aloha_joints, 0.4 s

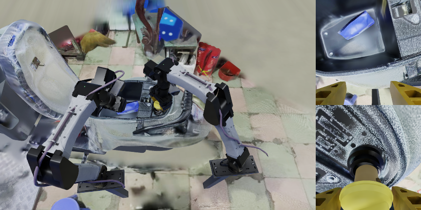R joints 42 128 123 -83 -10 100, 306 7 781, -10 15 -98, -84 -54 0, 51. L joints -21 77 74 -64 0 5, 284 202 858, 37 -14 -92, -43 -90 -4, 47. Camera -162 44 1563, 51 -3 -86, -10 -99 -2
[-0.364, 1.347, 1.300, -1.123, 0.007, 0.094, 0.50, 0.732, 2.231, 2.141, -1.453, -0.172, 1.744, 0.54]

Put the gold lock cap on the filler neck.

[-0.364, 1.347, 1.300, -1.123, 0.007, 0.094, 0.51, 0.731, 2.288, 2.141, -1.449, -0.177, 1.744, 0.12]
